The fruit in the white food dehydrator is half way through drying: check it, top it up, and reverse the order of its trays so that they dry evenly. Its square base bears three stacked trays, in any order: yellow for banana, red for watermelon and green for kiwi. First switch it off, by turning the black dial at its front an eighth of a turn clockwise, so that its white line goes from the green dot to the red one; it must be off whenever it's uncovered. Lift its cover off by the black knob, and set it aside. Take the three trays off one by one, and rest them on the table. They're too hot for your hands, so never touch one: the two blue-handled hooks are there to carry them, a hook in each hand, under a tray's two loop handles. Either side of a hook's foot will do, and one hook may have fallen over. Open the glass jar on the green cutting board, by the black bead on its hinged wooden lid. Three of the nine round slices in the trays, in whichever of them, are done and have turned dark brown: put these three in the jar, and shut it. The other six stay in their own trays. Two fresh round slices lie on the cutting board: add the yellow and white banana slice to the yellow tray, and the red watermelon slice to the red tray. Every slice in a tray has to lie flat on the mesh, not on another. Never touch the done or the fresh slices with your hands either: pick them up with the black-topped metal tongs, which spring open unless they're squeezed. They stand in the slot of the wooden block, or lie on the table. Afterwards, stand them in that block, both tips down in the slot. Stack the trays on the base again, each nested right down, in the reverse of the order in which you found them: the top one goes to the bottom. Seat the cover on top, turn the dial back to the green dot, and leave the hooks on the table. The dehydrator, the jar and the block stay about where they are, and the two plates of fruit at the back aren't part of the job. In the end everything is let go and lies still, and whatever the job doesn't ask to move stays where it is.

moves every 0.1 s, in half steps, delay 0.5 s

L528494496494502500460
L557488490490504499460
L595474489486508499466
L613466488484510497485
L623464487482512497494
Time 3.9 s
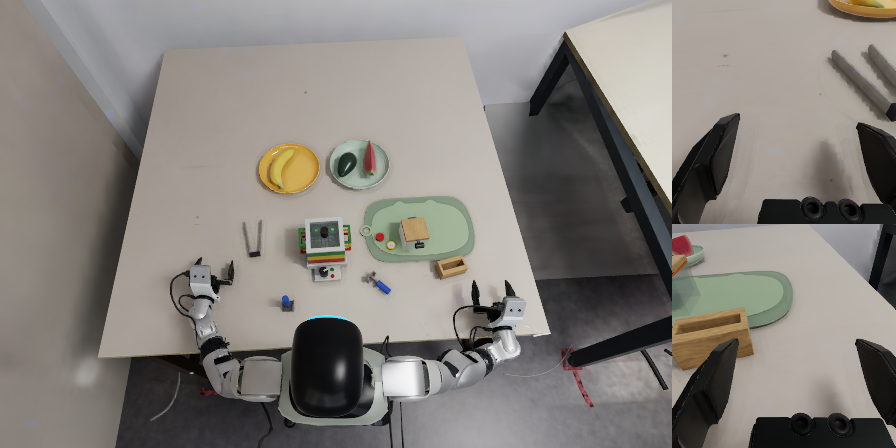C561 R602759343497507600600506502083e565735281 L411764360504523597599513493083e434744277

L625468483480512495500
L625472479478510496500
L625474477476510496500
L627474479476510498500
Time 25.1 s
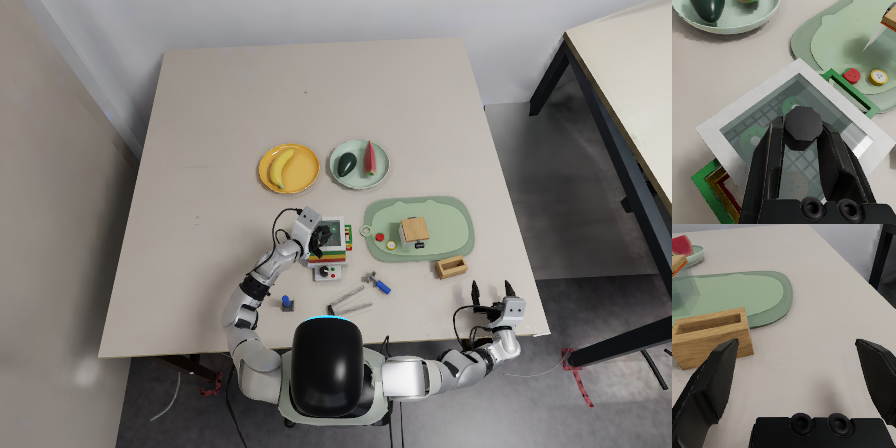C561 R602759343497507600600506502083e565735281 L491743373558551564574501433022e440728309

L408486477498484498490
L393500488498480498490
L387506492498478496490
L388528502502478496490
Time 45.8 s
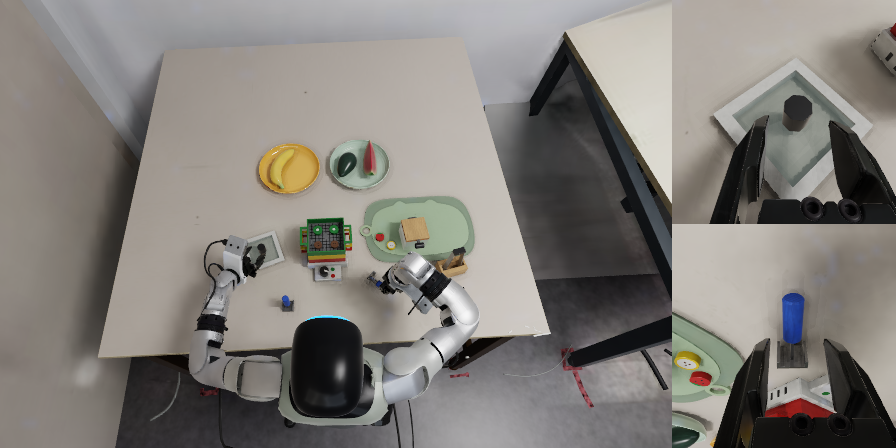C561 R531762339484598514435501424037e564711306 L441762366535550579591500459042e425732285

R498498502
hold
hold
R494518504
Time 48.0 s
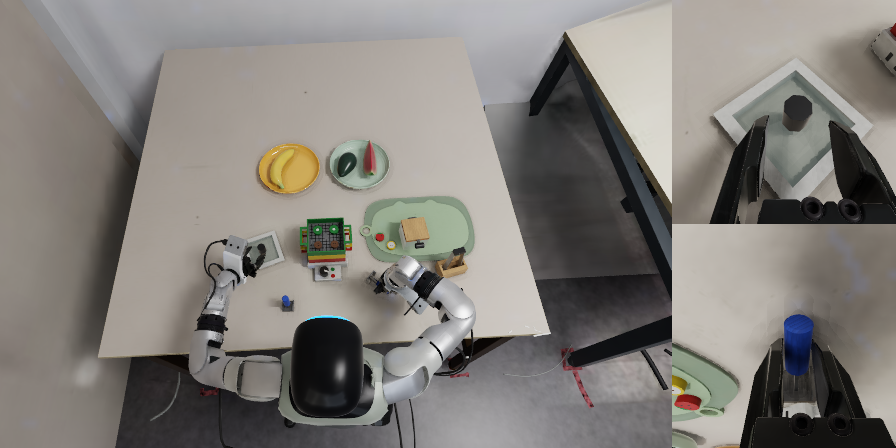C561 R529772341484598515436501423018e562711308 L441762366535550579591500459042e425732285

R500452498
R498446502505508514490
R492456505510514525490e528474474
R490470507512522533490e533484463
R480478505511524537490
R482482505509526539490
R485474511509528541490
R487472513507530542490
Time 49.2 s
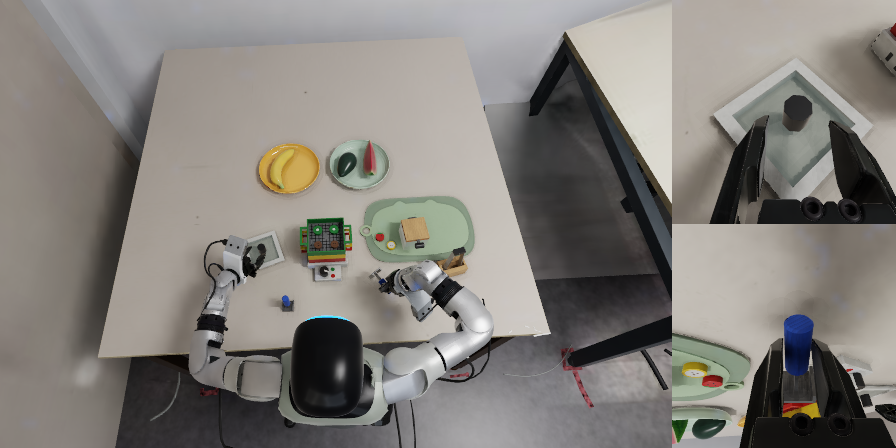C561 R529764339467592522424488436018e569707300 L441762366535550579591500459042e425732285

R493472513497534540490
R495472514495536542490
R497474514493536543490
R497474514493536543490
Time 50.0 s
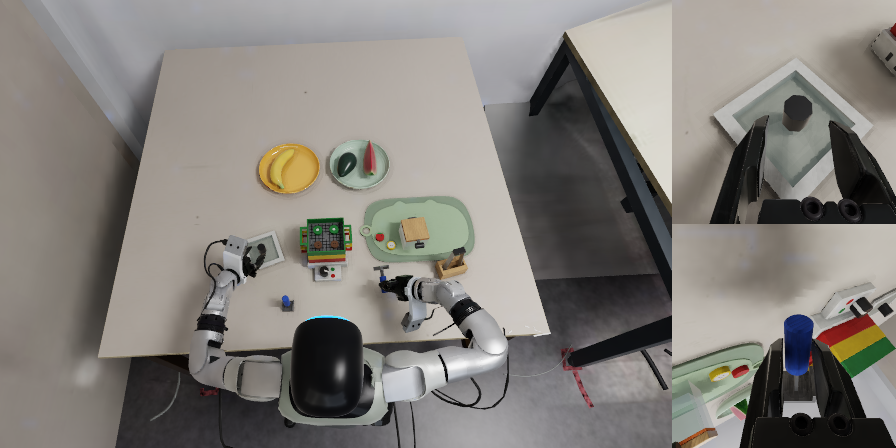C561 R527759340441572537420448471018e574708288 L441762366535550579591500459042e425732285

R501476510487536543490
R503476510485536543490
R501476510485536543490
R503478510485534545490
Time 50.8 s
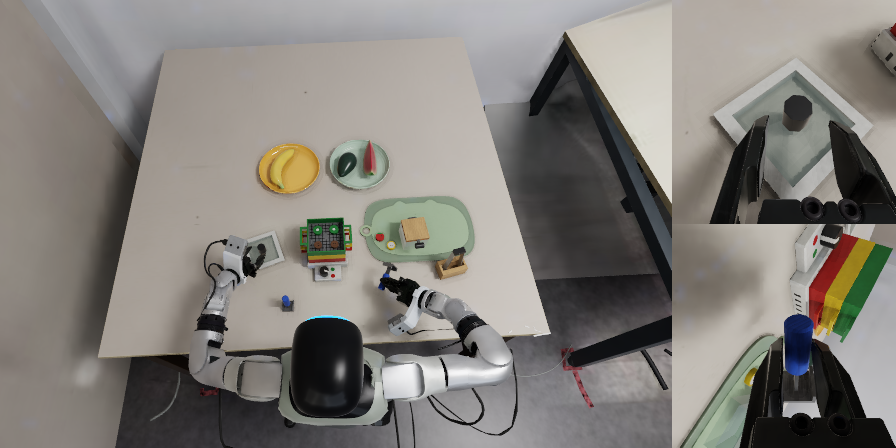C561 R527755341430548554451414513018e576709282 L441762366535550579591500459042e425732285

R502484506483532545490e499522480
R500484506483532547490e498524478
R502484506485530547490
R503480508487528545490
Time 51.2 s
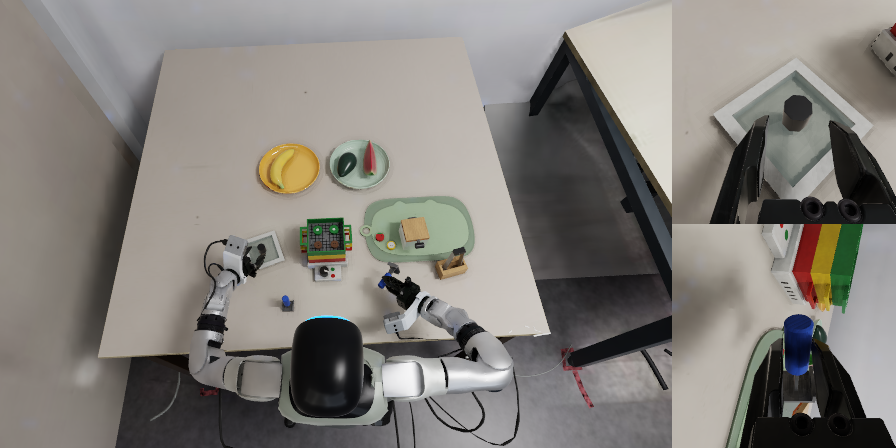C561 R528753342432535564482407531018e576711279 L441762366535550579591500459042e425732285

R504486504483528545490
R502488504483528547490
R502490504483528547490
R502490502483528547490
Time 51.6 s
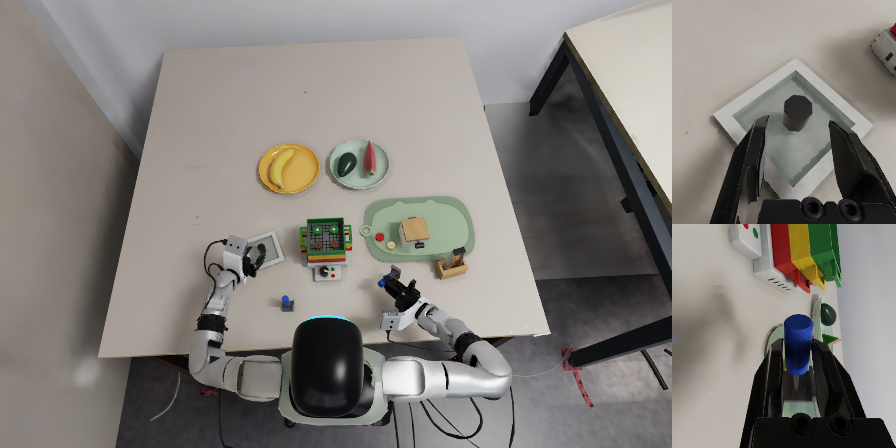C561 R528752342436527572509410542018e576714276 L441762366535550579591500459042e425732285

R504492502483528545490
R504494500483528547490
R504496500483526547490
R504496500485526547490
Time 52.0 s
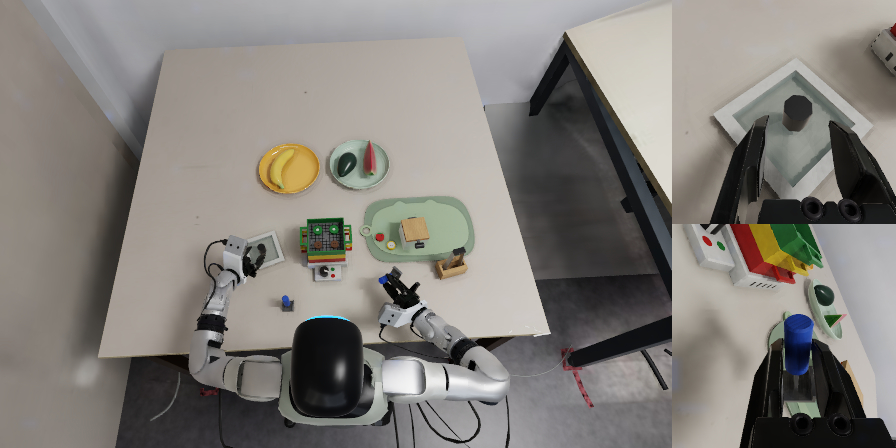C561 R529750343443518580540421546018e575717274 L441762366535550579591500459042e425732285

R502494500485526547490
R502496498485526547490
R502498498485526547490e484530477
R502502498485526547490e480534475
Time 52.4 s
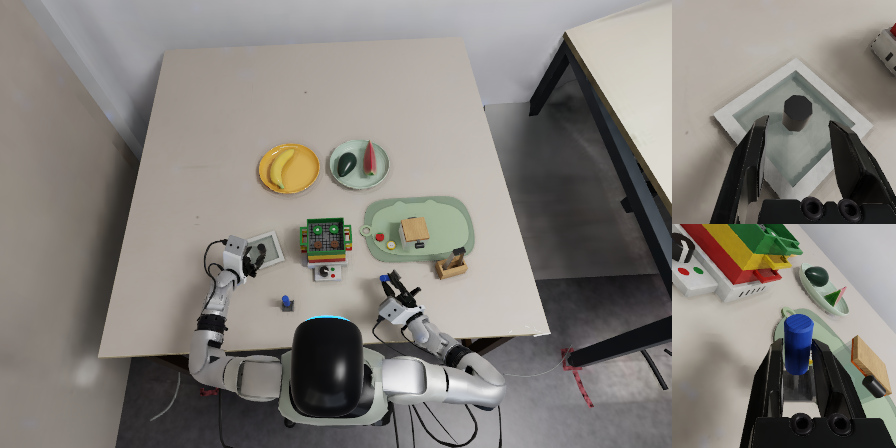C561 R530750343453513587567440545018e574720272 L441762366535550579591500459042e425732285

R502502500485526547490
R504508500487522541490
R502516498488518535490
R502522496494510523490
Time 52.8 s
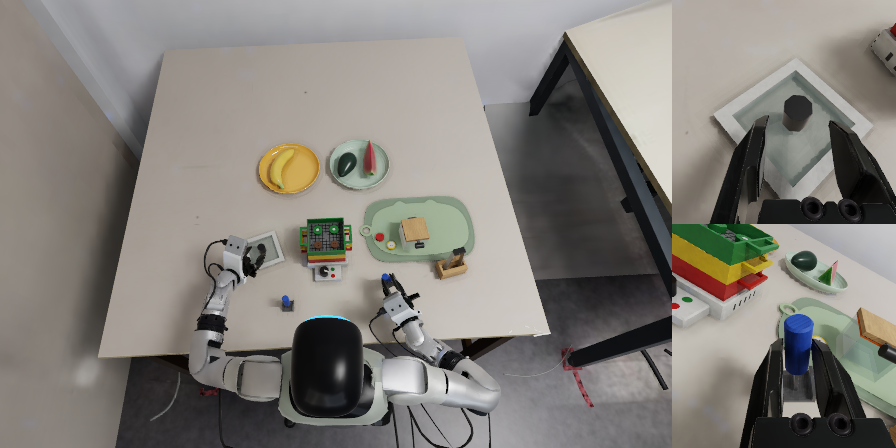C561 R530751343464510593586466537018e572725269 L441762366535550579591500459042e425732285

R500530496497504510490
R498534494
R496534494
R494518494
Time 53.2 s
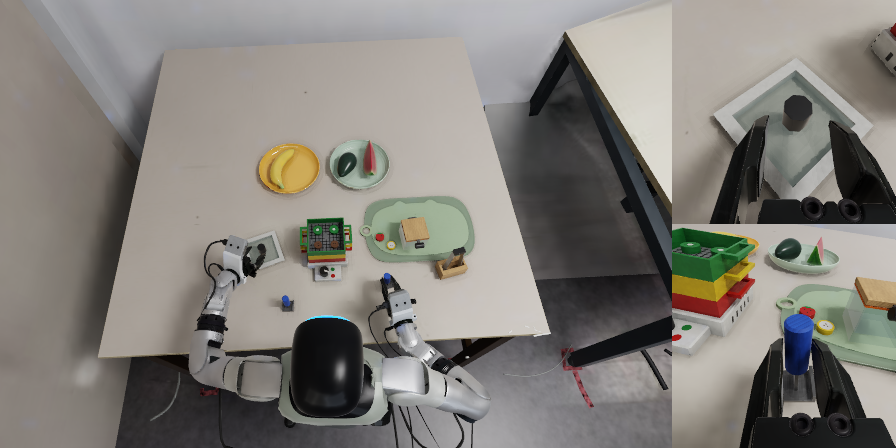C561 R531752344476510596597492525018e569731267 L441762366535550579591500459042e425732285

R494506494
R494498494
R492498495
R492498495
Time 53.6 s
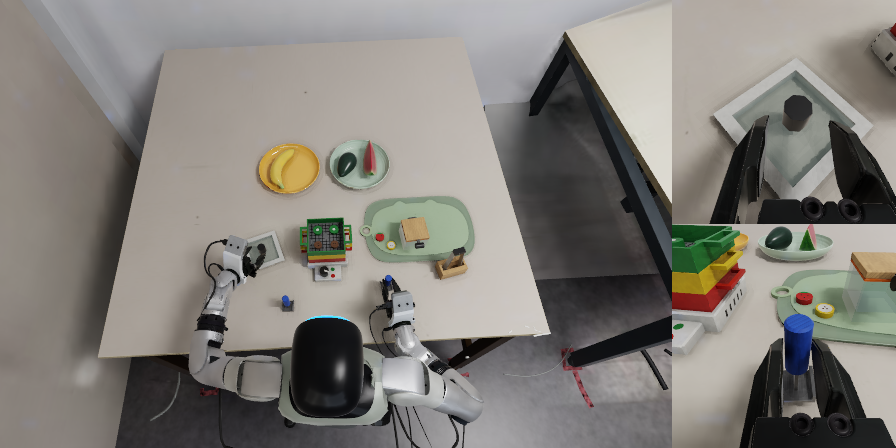C561 R532758344480512597598500520018e566734266 L441762366535550579591500459042e425732285

R492496495
R494496494
R496498496
hold
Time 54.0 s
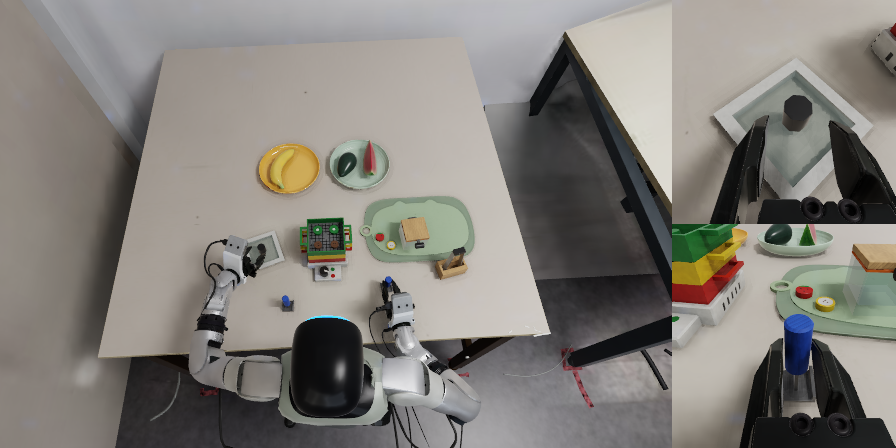C561 R532760344480512597598500520018e565735266 L441762366535550579591500459042e425732285

hold
hold
hold
R500500500500502500525 L506490470500510500500
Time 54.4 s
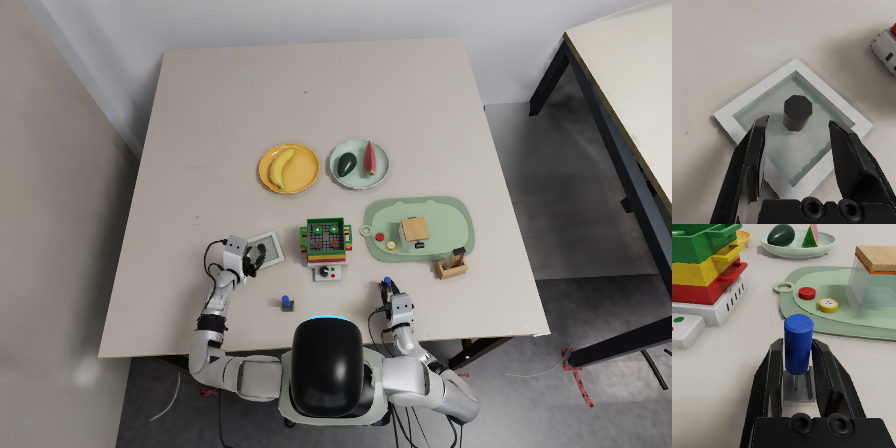C561 R531760343479511597598500521018e565735266 L441762366535550579591500459042e425732285

R500500500500502500525 L514478441500522500500
R500500500500500500520 L525464408500536498500
L535448397504544496500
L538444389504548496500
L542438391506548494500
R506496477498498500500 L557452398506548494500
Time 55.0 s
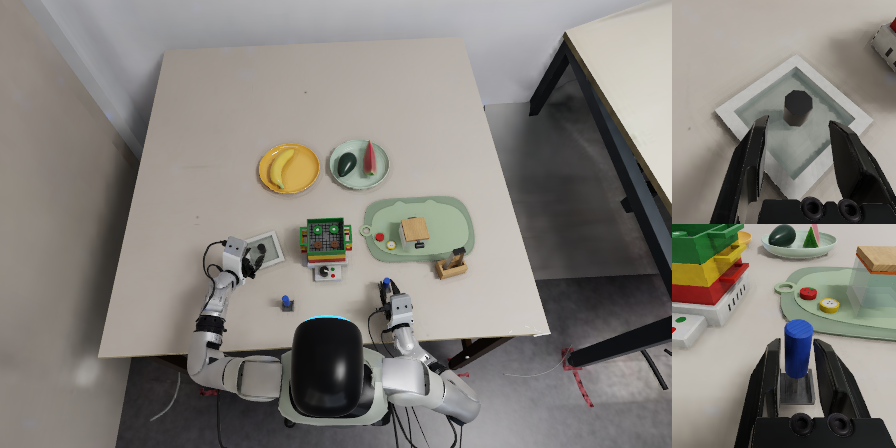C561 R531759343479511597598500521030e565735265 L440762363536551578590501457042e424731282

R511490457496496500500 L569464405508548495500
R510482465494482496500 L575484426506540498500
R503476490496468494500 L568502443504534500500
R507480508489454489500 L544508469502518500500
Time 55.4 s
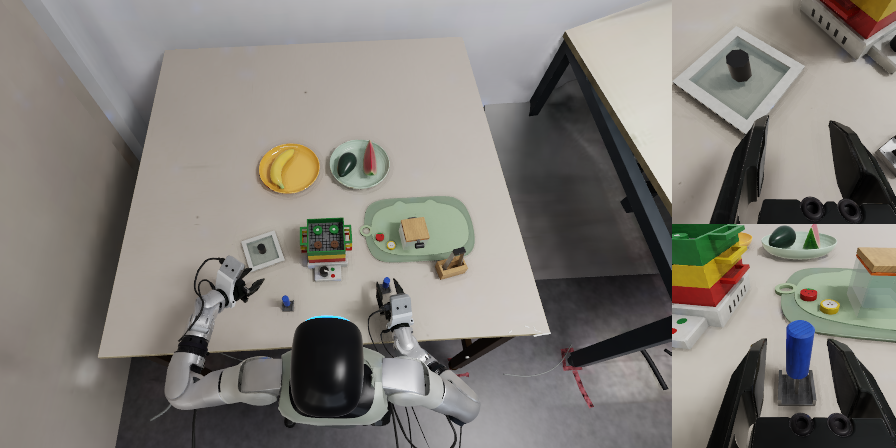C561 R531759343479510597598500522042e565735265 L444756344554553565577500436042e418723270

R507482512485448487500 L519512481498508498500
R511484513483444485500 L503508492
R513486511481442485500 L500508494
R515486513481442485500 L498508494
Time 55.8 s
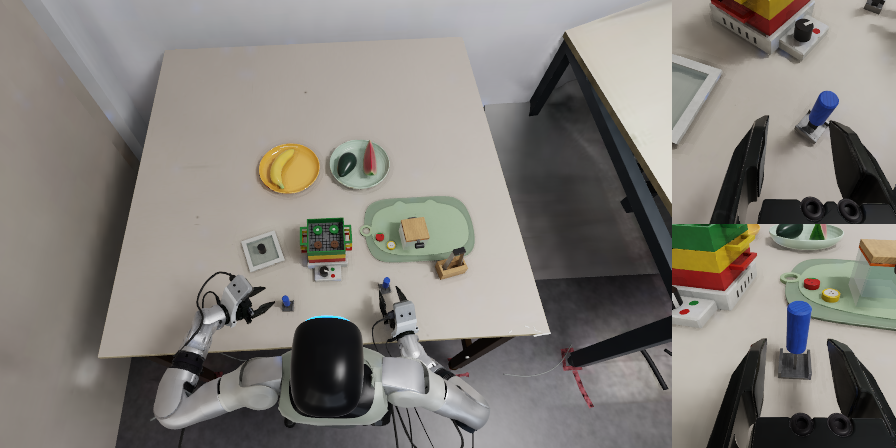C561 R532759337472515595596498529042e569729263 L455751329571550550558500418042e418717261

R519486513481444483500 L498506496
R521488513481444483500 L498506496
R523488512481444481500 L498506496
R523490510483454483500 L498504496
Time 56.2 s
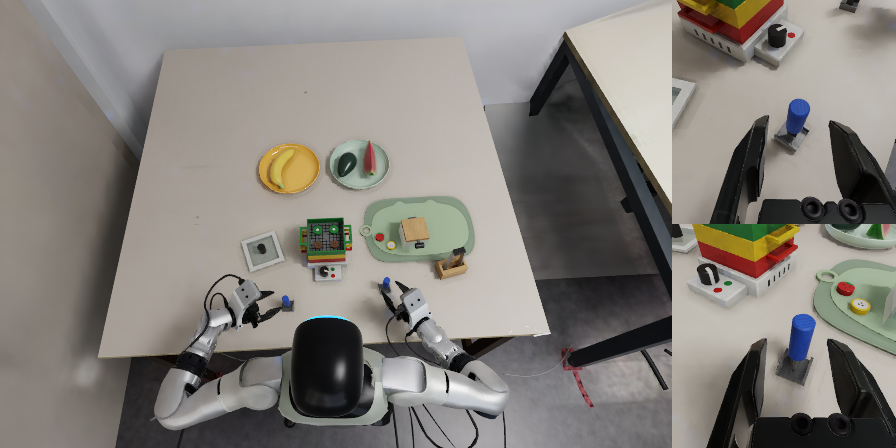C561 R532756338443527578580494560042e575718269 L459752326574549546552501415042e418718261

R520496505483462485500
R518498503489478491500
R513496507496492494500
R511496507
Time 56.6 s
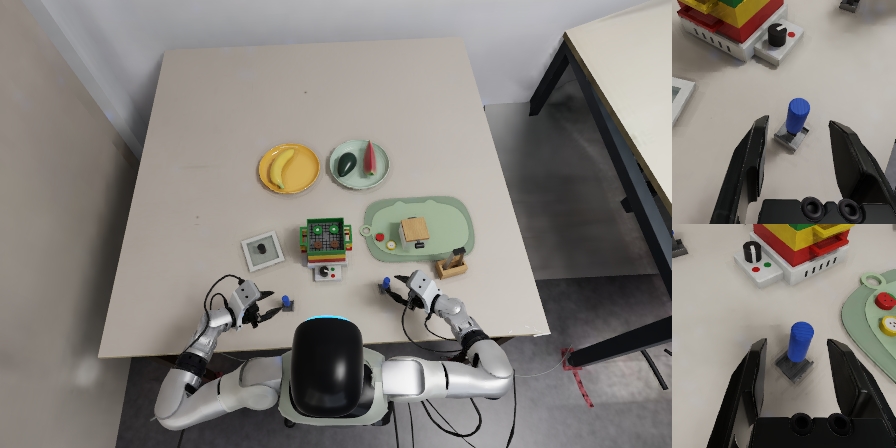C561 R533754340422541548550495586042e576713277 L459752326574549546552501415042e418718261

R507492510
R505488512
R505488512
R505490510
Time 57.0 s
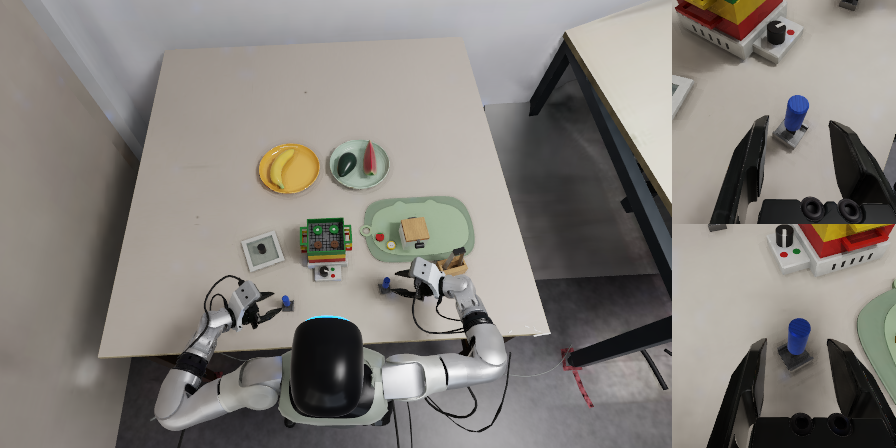C561 R534753340417550525529500596042e575714284 L459752326574549546552500415042e418718261

R505492508
R502492506
R500494504
hold
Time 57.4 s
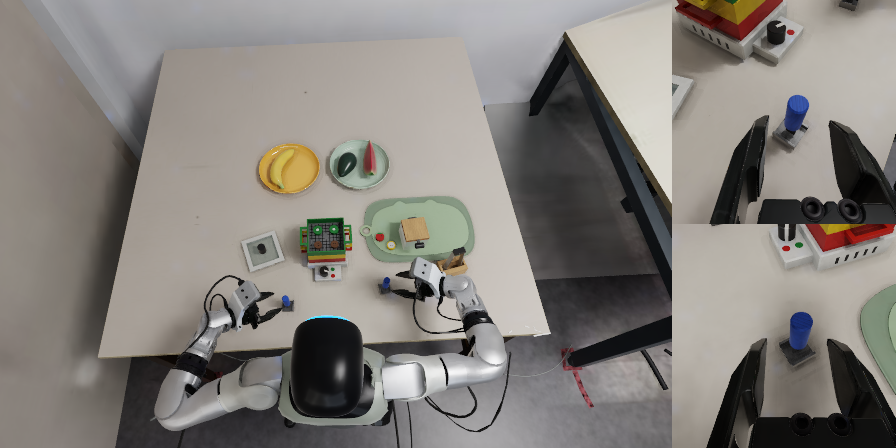C561 R535754339417551524529501596042e575714284 L459752326574549546553500415042e418718261

hold
hold
hold
Re495528490
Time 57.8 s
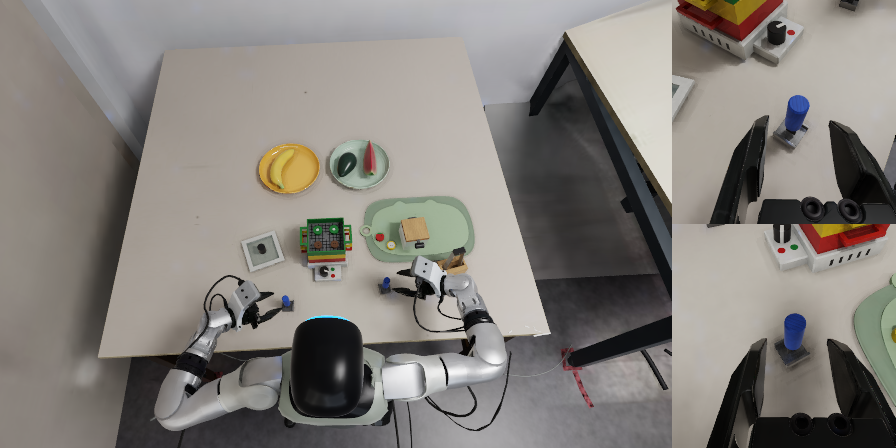C561 R535753340418550526530500595042e575714284 L459752326574549546553501415042e418718261

Re489556483
Re479576481
R508494505e471574488
R508500501e464578495
R510512493494504500500e465564492
R512512495494508500500
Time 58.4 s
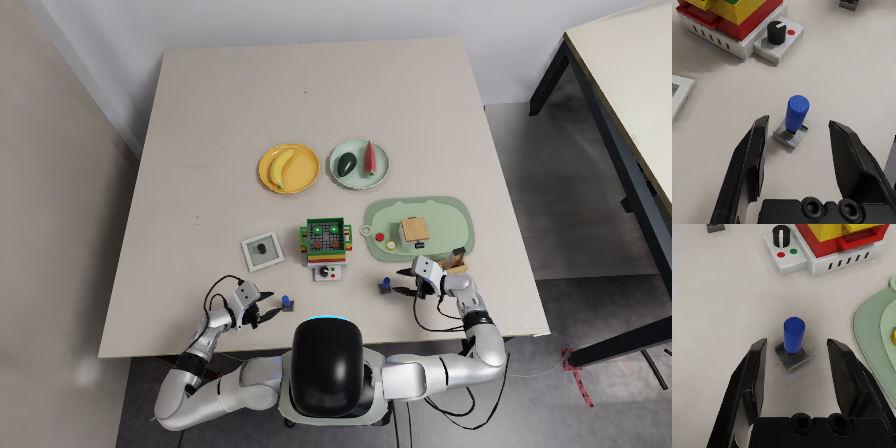C561 R535753340417549525530501595042e574716284 L459752326574549546553501415042e418718261

R510510493494506500500
R502508494496504502500
R500504498
hold
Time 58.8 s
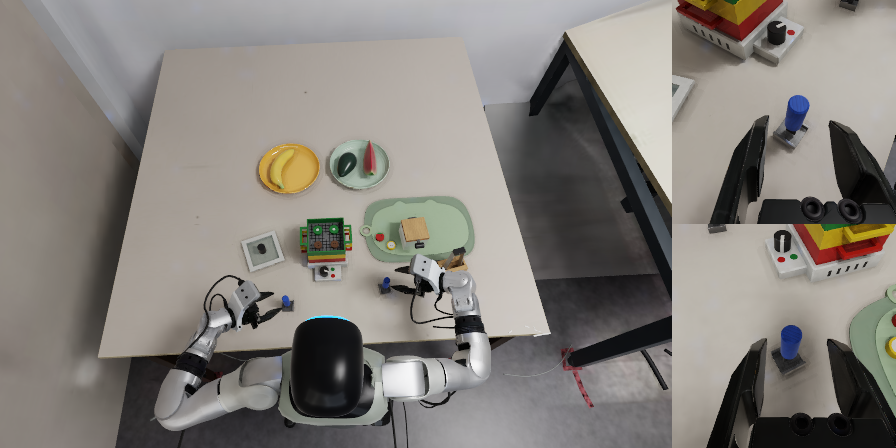C561 R534751341417549525528497596042e570727283 L459752326574549546553501415042e418718261

hold
hold
hold
hold
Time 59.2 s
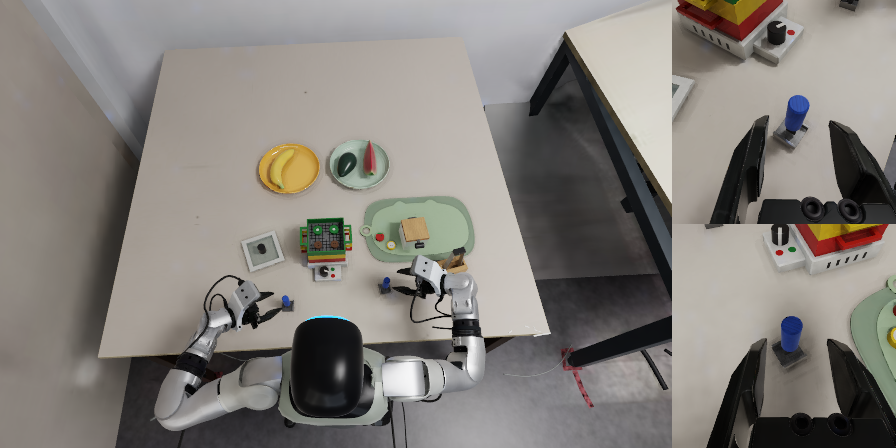C561 R535752341418550526530499595042e569730282 L459752326574549546553501415042e418718261

hold
R486516501 L510516505
R476534504 L519534511500504502500
R468544506498500500500 L525546512
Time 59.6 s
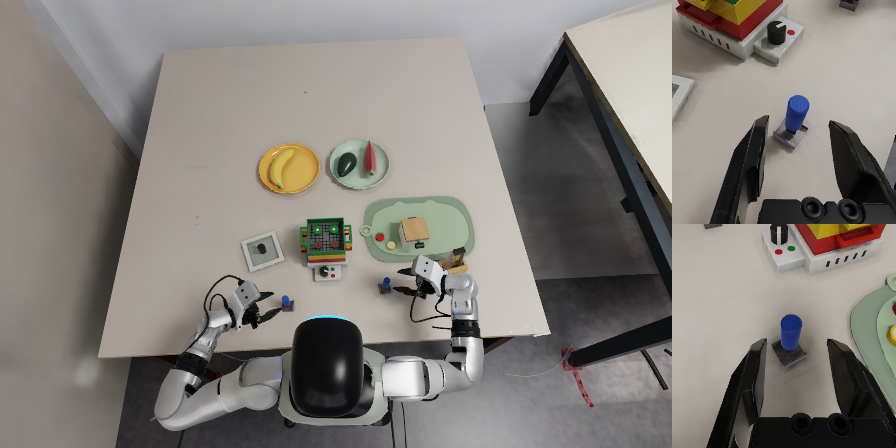C561 R536753341418550527530499595042e568731282 L459752326574549546553501415042e418718261

R468546506 L527546510
R467536508e493506509 L529540510
R465528509e493504511 L531532514
R474516504 L521522511
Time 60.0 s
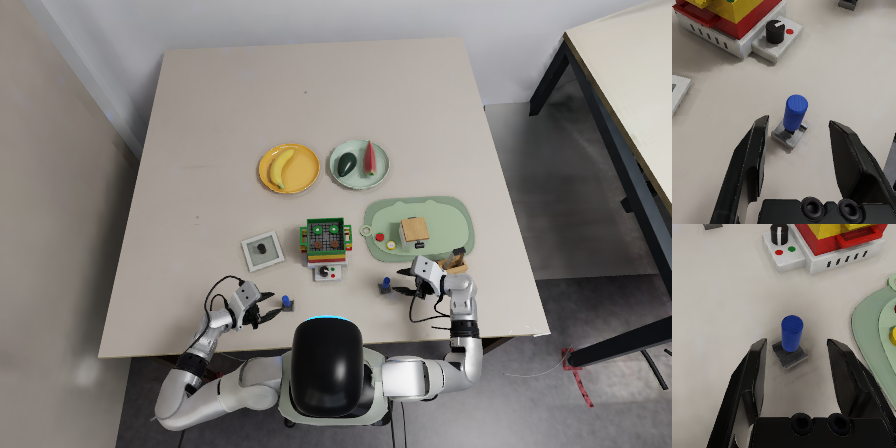C561 R535754341417550527531500595042e567732282 L460753326574549545552500415042e418719261

R484506503 L510512503
R494502502500498502460 L502504502500502502460
R494500502500498502460 L502500504502502500460
R496500500500498502473 L502500504502502500472
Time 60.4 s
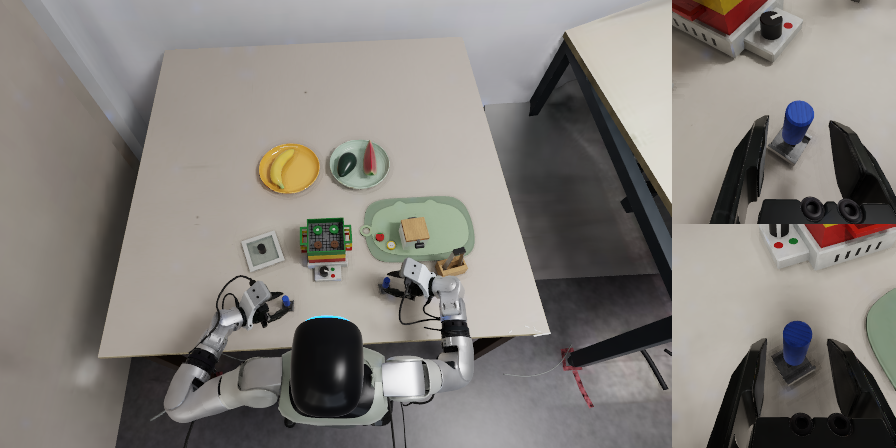C561 R529761342418550527531500595042e565735283 L465760328575549545551500414042e419724265

R494500498500498500484 L504498502500502500483
R496498500500498500484 L502498502500502500483
R496498500500500500484 L502498500500502500482
hold
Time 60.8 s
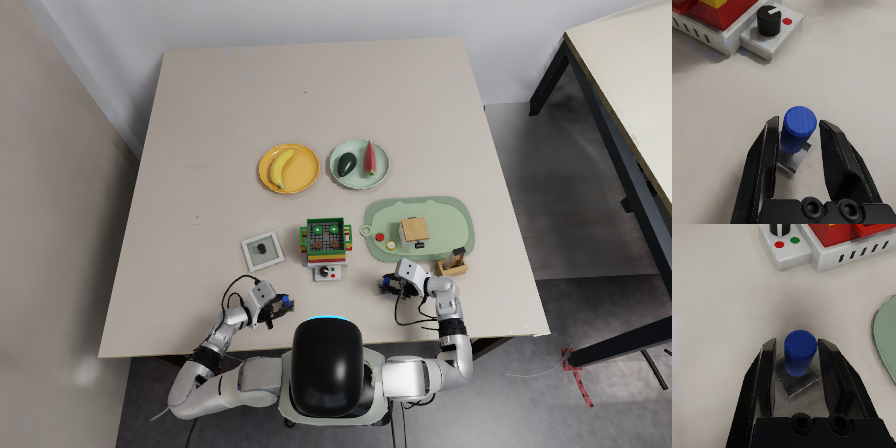C561 R528762343418550527531501595023e564735284 L466762329575550544551500414023e420726266

hold
hold
hold
R500480502 L500478506
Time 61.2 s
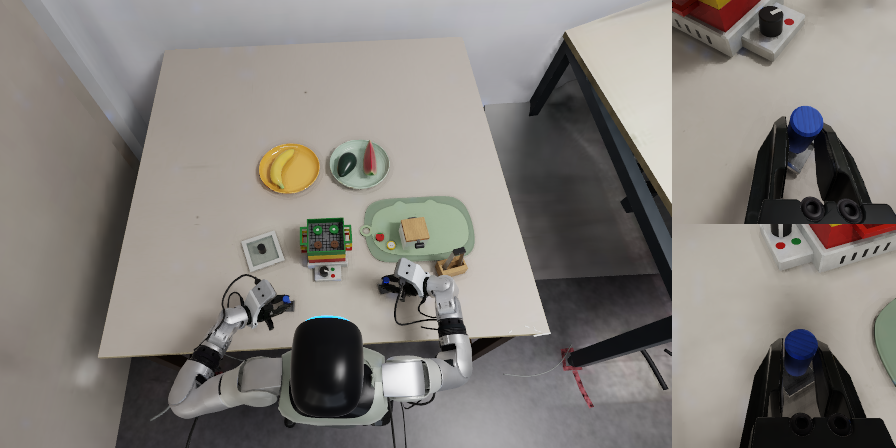C561 R527762343417550526530501595018e564735284 L466762329575550544551500414018e420727267

R498460504 L501456510
R490450523500504500490 L501444536500498498490
R479450542502506502490 L502448560502496498490
R465452565502512500490 L500454588500492498490
R453454578498514500490 L495462601494490498490
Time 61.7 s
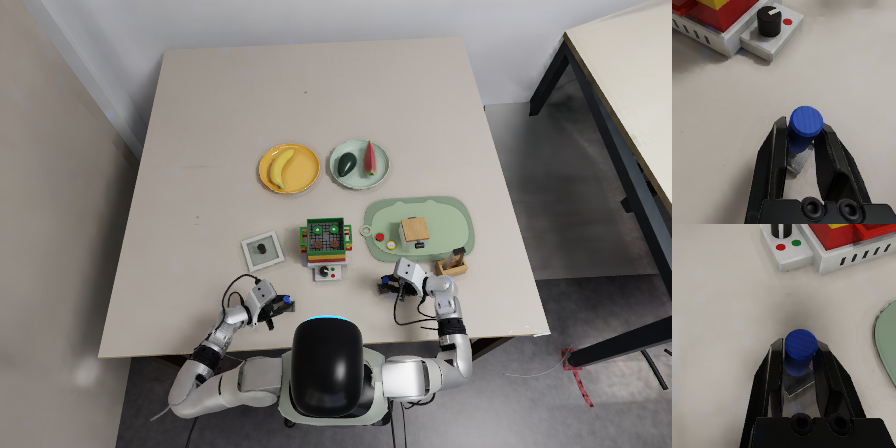C561 R527762343417550526531501595018e564735284 L466762329575550544550500414018e420726267

R450454584498514500490 L494462611492492499490
R454458588496516498490 L492466611490492499490
R463470577496516496490 L489478599490492501490
R467478569496514496490 L488486589492490503490
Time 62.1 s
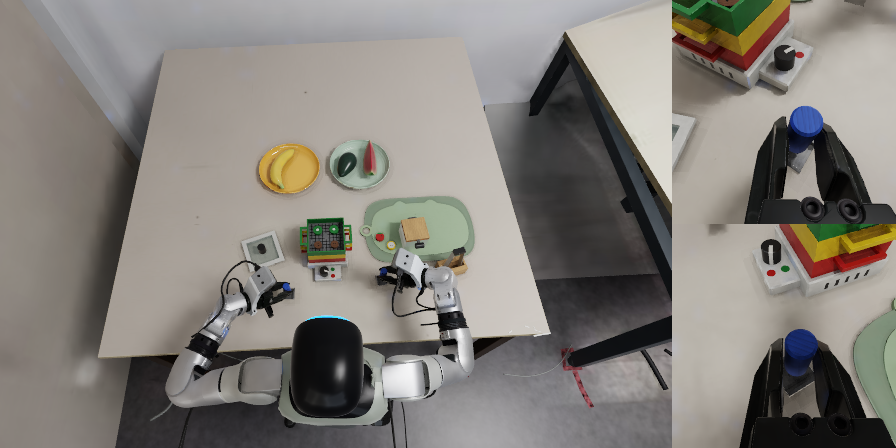C561 R524754348418550529533500594018e564732289 L467752337575549545550504413018e419724274

R476492562496510496490 L494496577494492502490
R478500562498506498490 L499502572496494502490
R491502541 L497502546
R497504518 L496502522
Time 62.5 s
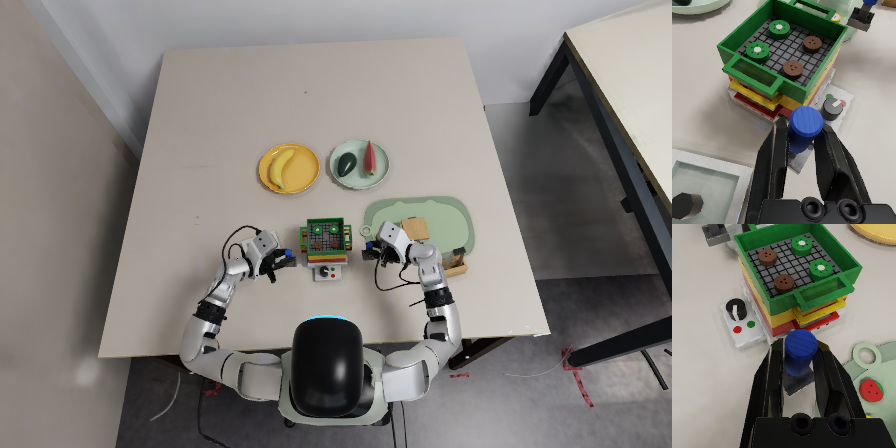C561 R514744363419548535539500592018e558729302 L468743357575547546552503414018e423724292

R500500504 L494496506
R498496504 L500490506
R498496504 L500490506
R498496504 L500490506
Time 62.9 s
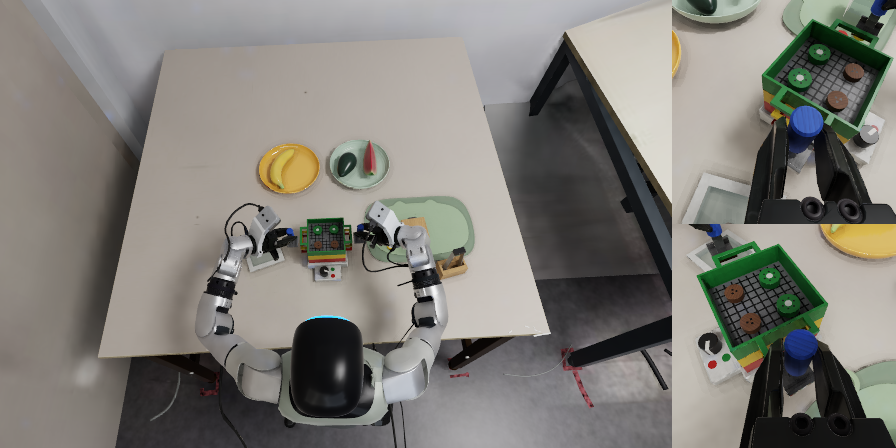C561 R510741373421548538544502590018e552725310 L469742370573549547554500416018e429722303

R496494502 L500490504
R496494500 L502492504
R498496500 L502494502
hold
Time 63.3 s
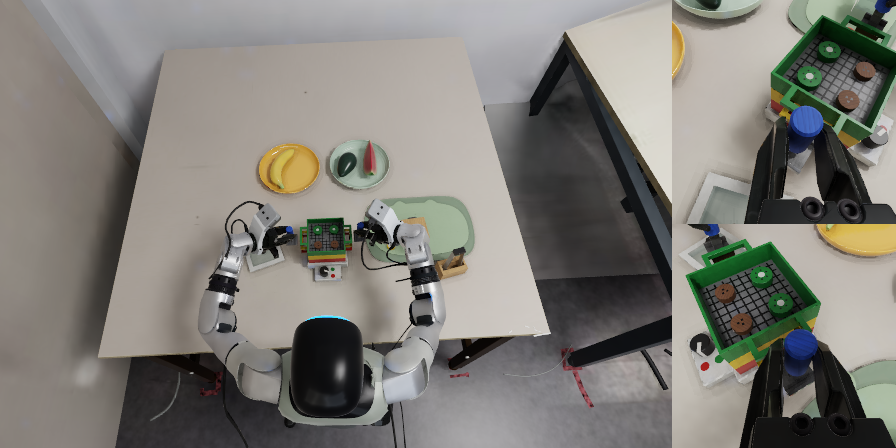C561 R510742375422549539545502589018e551724311 L468743371572551547555500416018e430722305

hold
hold
hold
R492502501498502500490 L504504498490500503490
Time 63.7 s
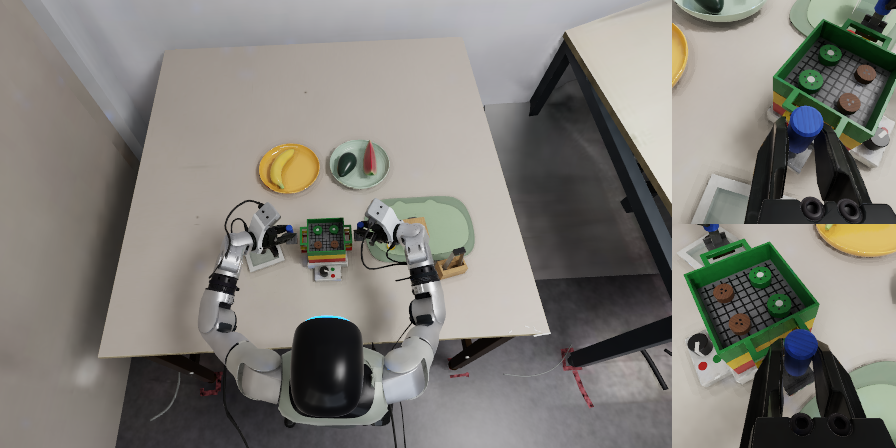C561 R510742375422549539545501589018e551724312 L468742372572550548555501416018e430721305

R484504501498504502490 L510508495482500507490
R474504500 L522512496482500507490
R472500500 L532516496486500505490
R484502499 L524512496492500503490
R494504498 L512506497
R498494498 L502496498
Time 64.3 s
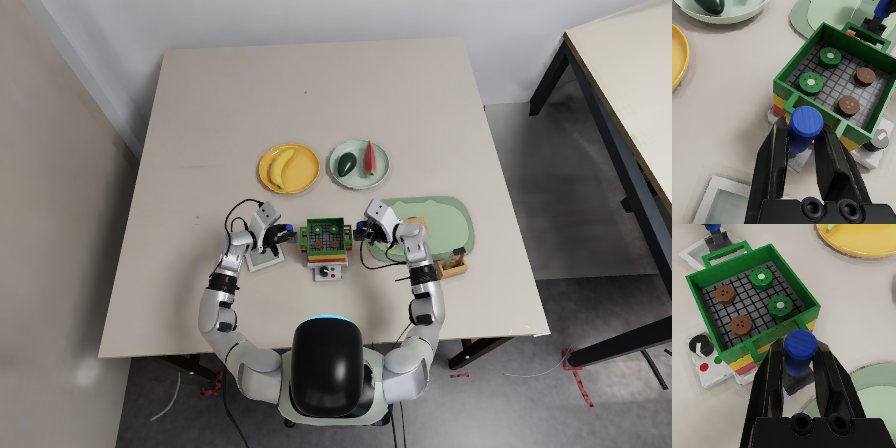C561 R509742375422550539545501589018e550724312 L469741372572551547555500416018e431721305

R498486498 L502488500
R500480498 L502482498
R500474500 L500480498
R502470500 L500476496
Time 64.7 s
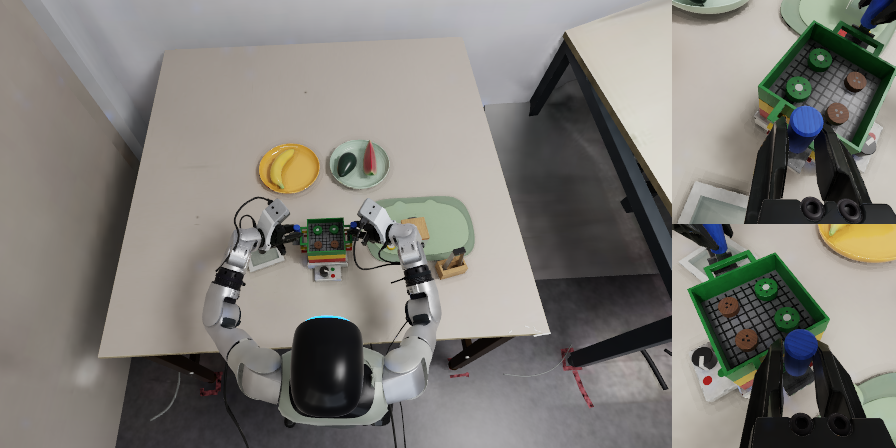C561 R505742375422549539546502589018e549725312 L473742371571556543554495416018e433720308

R502468500 L502470498
R502474502 L502478498
R502482502 L504488498
R502490500 L502498498
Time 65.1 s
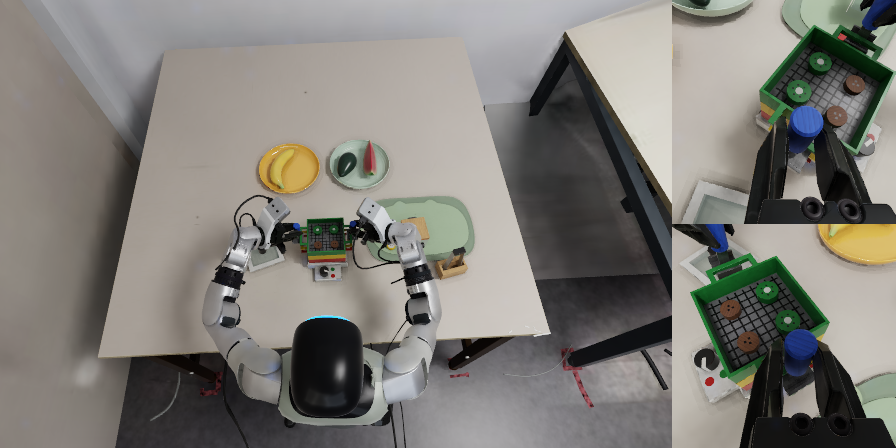C561 R505740375423550539546501589018e549724312 L473740372570556543555496416018e433719308

R502492500 L502498498
R502492502 L502496498
R502492502 L502496498
R502494502 L502498498
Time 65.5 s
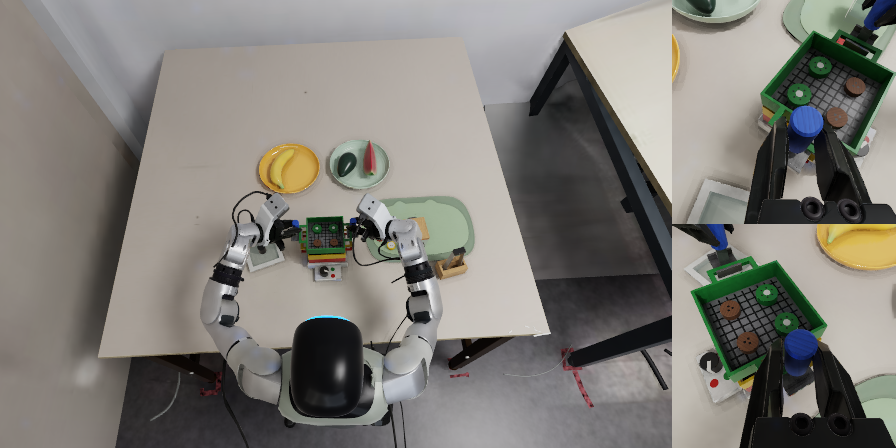C561 R505737375423550539546501589018e549722313 L472736372570557544555496417018e432716309

R502496502
hold
hold
hold
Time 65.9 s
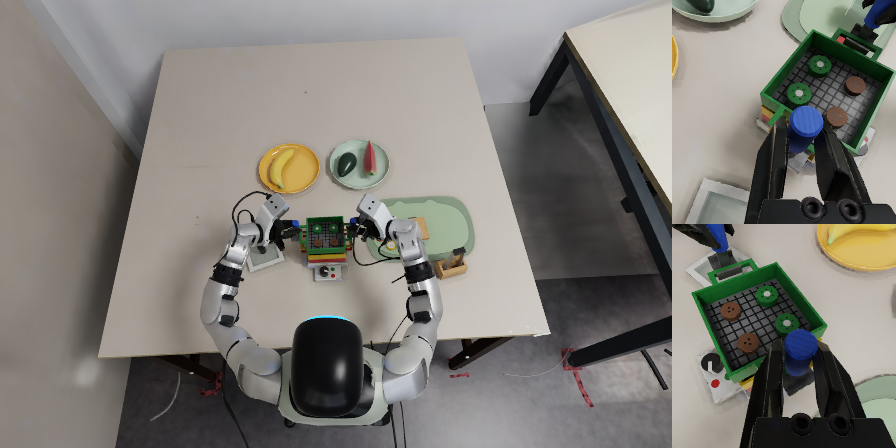C561 R505736375423550539546502589018e549722313 L473736372570557543555496417018e432716309

hold
R519482483500504500490 L519484489502502500490
R538468467502506500490 L536468475502506500490
R560460446502510500490 L561456459502510500490
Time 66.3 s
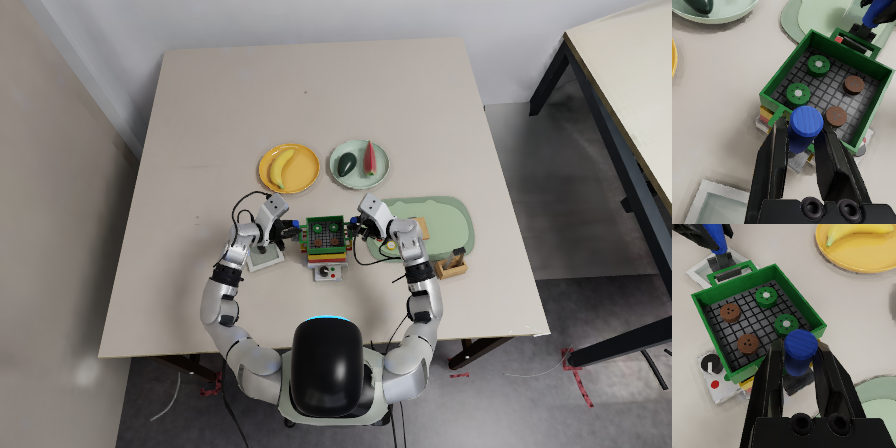C561 R505736375422549540546502589018e549722313 L473736371571556543555495416018e432716309

R567458433502512502490 L573454451504512500490
R577474424502516502490 L582472444504514500490
R577488422504516502490 L586488442504516500490
R577510424504514502490 L586510444504516500490
R575522428506514502490 L580532444502514500490
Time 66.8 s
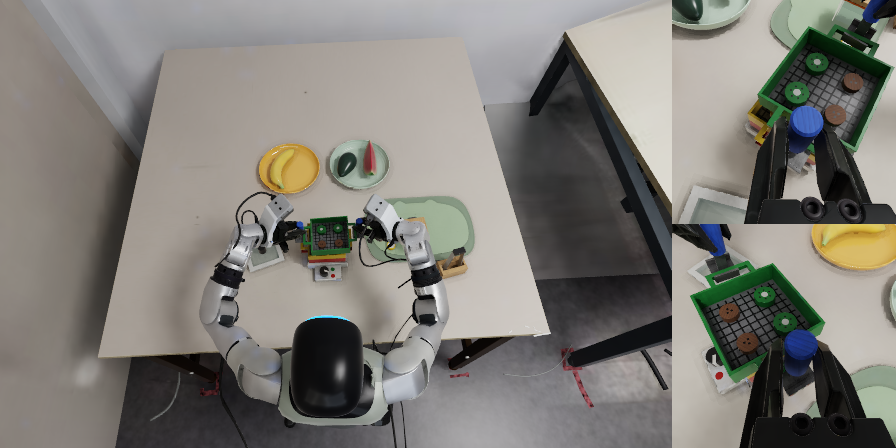C561 R510732372424549542549501587018e554723310 L477733368572556541552496415018e432716309

R575532430506514502490 L578548446500512500490
R575534434510514499490 L576552446502512500490
R577536434508514499490 L576556446502514500490
R580538436510514497490 L576560444502514500490
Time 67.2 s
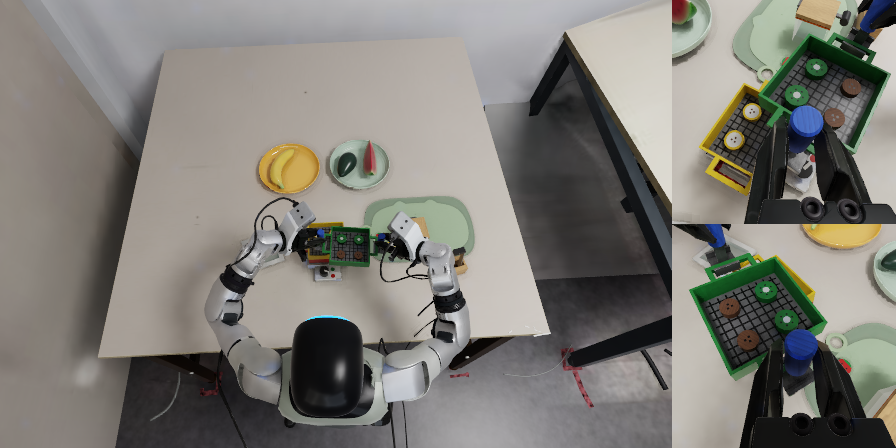C561 R524730359428549549557500582018e564726298 L492728359575555536544499410018e435717311

R580542436508516497490 L578558448502514500490
R582544436508516497490 L580556448504514500490
R576546438506514498490 L573554453504512500490
R572544443504514498490 L567552455504510500490
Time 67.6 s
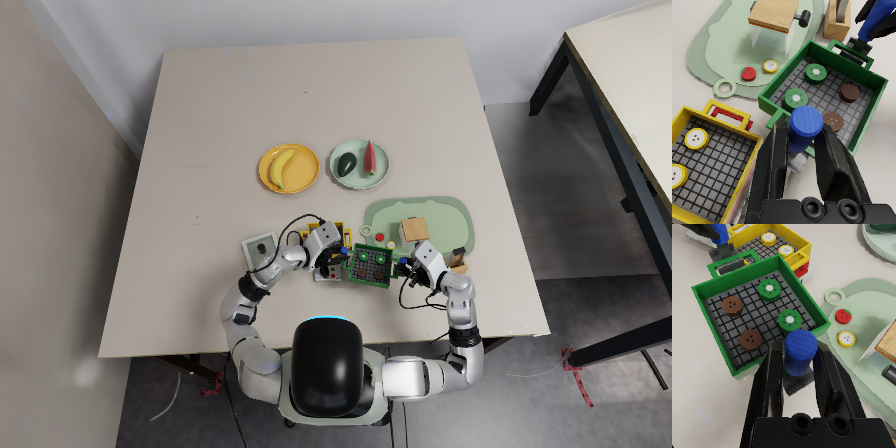C561 R537737346432547556563501577018e568731280 L506734350579554530535500406018e441725312

R551548458502510498490 L548552468502506500490
R534554469498508498490 L529556482
R517554481 L513552491
R509556483494502498490e497498486 L508548495500500500490
